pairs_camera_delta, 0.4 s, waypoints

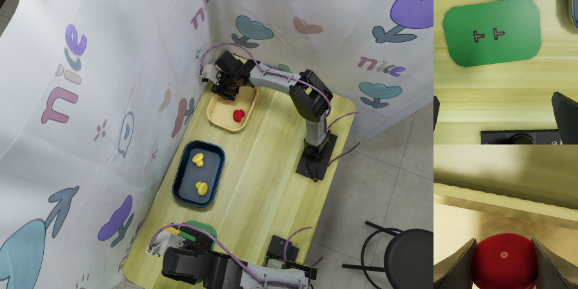R 35 -203 1393, -45 15 88, 21 -94 27, 42. L -75 307 991, -46 3 89, 38 -90 23, 87. Camera 1348, 0 -23 -97

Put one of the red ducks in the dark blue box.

R: position x=-22 y=+15 z=-82 rotation rx=+2.4 ry=-2.9 rz=-0.3 grip=-11 | L: position x=+0 y=+0 z=+0
